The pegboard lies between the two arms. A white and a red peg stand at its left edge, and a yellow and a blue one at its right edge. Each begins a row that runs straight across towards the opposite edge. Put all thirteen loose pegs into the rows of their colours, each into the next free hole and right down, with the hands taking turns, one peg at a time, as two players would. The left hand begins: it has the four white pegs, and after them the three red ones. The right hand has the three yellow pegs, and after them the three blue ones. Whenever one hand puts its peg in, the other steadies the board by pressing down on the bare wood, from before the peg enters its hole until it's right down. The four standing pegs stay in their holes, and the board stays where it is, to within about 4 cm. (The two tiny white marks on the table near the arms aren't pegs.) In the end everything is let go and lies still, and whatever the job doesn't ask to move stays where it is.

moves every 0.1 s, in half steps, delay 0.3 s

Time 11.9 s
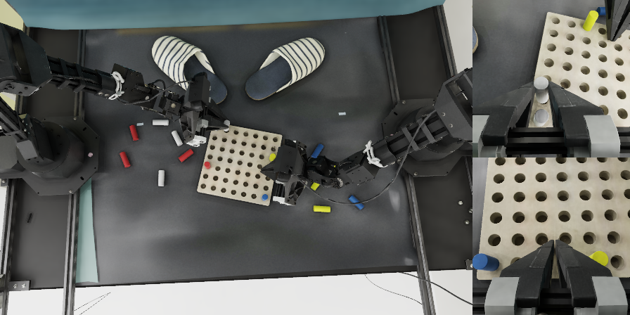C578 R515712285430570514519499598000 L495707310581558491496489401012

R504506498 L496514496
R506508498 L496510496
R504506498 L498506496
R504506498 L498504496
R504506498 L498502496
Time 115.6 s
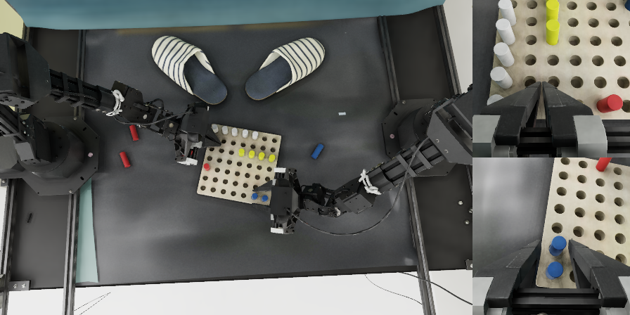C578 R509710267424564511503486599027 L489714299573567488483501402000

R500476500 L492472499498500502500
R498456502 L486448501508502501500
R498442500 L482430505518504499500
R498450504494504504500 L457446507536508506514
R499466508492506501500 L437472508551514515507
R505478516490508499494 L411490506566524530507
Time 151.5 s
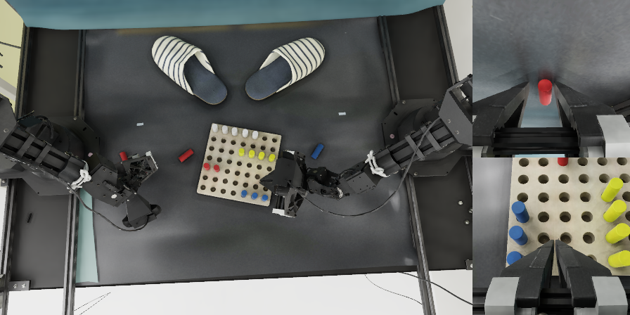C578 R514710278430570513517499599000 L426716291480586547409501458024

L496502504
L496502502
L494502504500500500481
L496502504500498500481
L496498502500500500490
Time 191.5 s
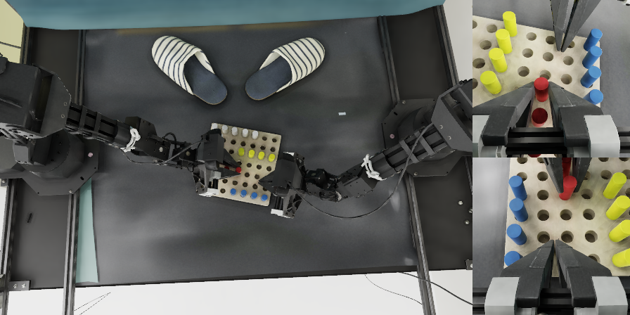C578 R514712278429569514519499598000 L502712280580559492496491400011

R504506500 L498502502
R504506500 L498504502
R504506500 L498502502
R504506500 L498502502
R504506500
R504506500 L500500502500500502518
R504506502 L498502502500500502518
R504506500 L500500502500500500514
R504506500 L504494500
R504506500 L502496500
R504506500 L502496500
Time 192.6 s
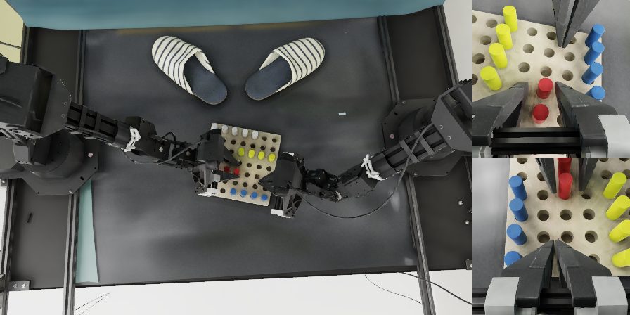C578 R514712278429569514519499598000 L501713281579560492497491400028

R504506500
R504506500 L502492500
R504506500 L502486500
R504500500 L500468498
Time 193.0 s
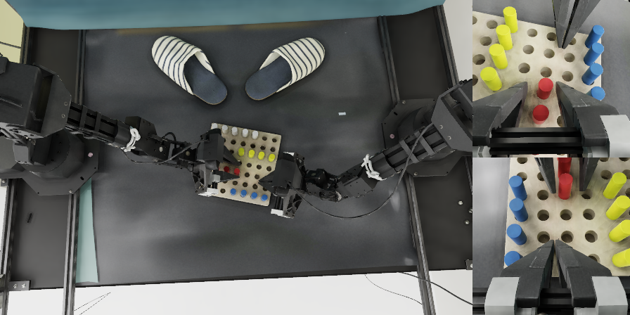C578 R514712278429569514519499598000 L502713281580560492497491400028

R504494500 L500448500
R504470502498500502500 L478434505502506496500
R502448500496500506500 L451434507504510496500
R514426503497500512500 L419436515509514491500
R528416506499500516500 L395438517513516489500
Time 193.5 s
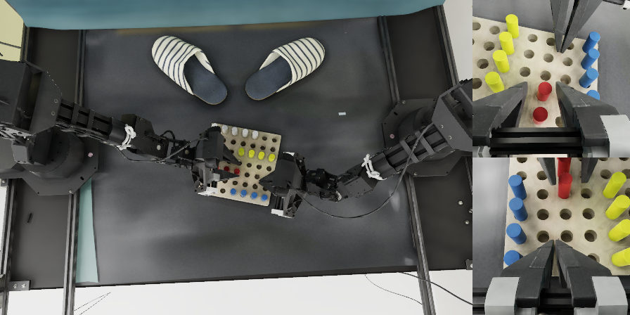C578 R514712278430570514519499598000 L501708281579560492496491400028

R549418511503502518514 L381458518511516487508
R561422514505502520512 L379476516509514487508
R569446516507500520523 L405492514507510488508
R571466517507498518515 L431498510504508492500
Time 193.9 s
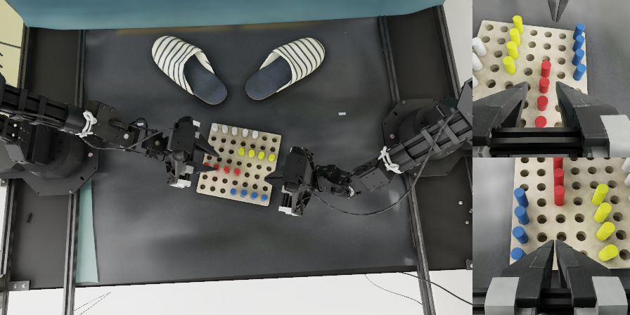C578 R518702279426566514519501598001 L486698284581557488488496401030

R557482516507498514521 L464500502502504496500
R539488513505496510514 L484502499
R522494507504498506507 L496502498
R508494504 L498504496
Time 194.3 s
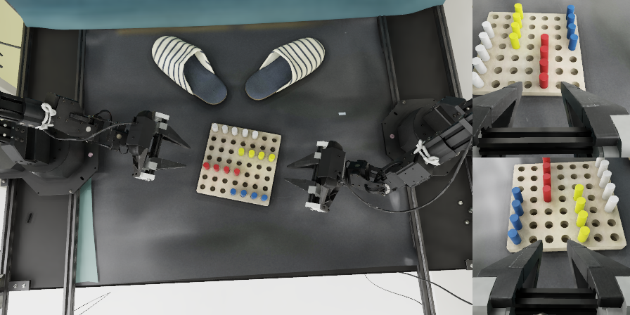C578 R530694281420558516519500598027 L470696286584552486483501401039

R502494502
R500494502 L498504498
R500494502
R500494502
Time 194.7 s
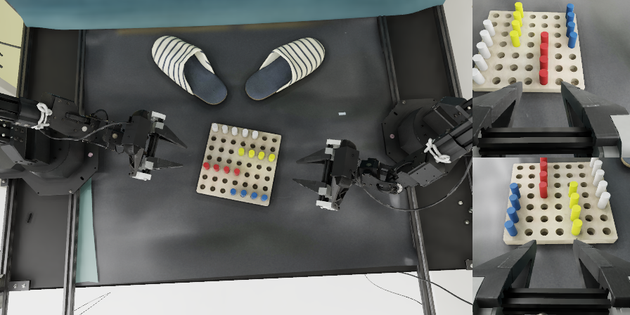C578 R533694282418555516518499598037 L469696286585551486483501401039

R500494500
hold
hold
hold
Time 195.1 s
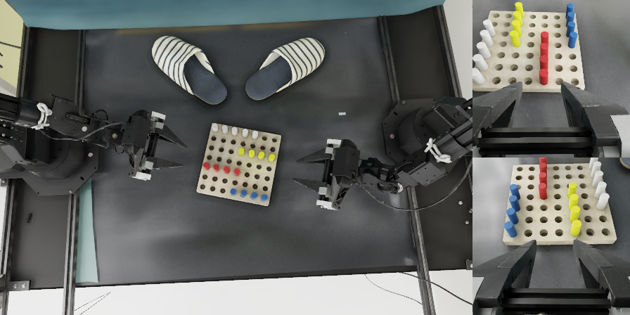C578 R533693282418554516519499598037 L469696286585551486483501401039

hold
hold
hold
hold
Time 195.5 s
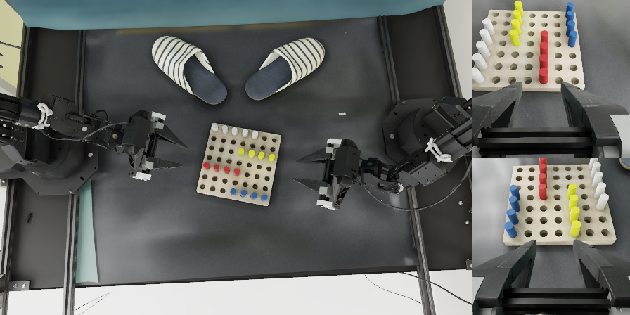C578 R534693282418554516519499598037 L469696286584552486483501402039

hold
hold
hold
hold
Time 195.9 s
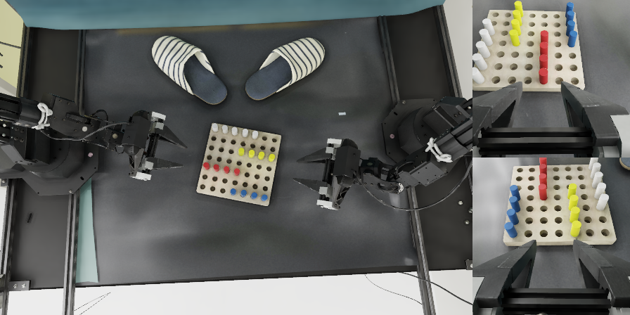C578 R534693282417554516519499598037 L469696286584552486483501402039

hold
hold
hold
hold
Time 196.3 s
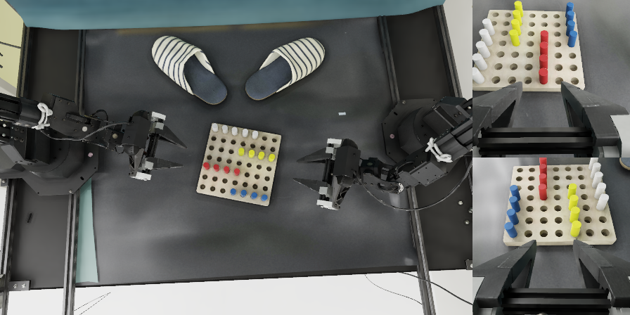C578 R534693282417554516519499598037 L469696286584552486483501402039

done
